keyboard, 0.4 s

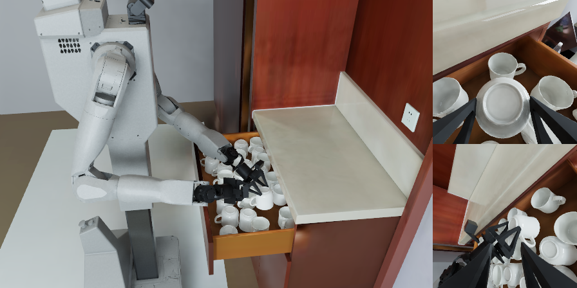R 119 1083 1260, 78 34 53, 4 82 -57, 39. L 206 1186 1376, 70 52 -49, -53 -7 -84, 67. Base. Camera 1342, 0 56 83, 100 0 0

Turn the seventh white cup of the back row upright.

R> a38 r5 w47 i23 e1 j3 z2 L> a34 r69 w14 k21 e2 x41
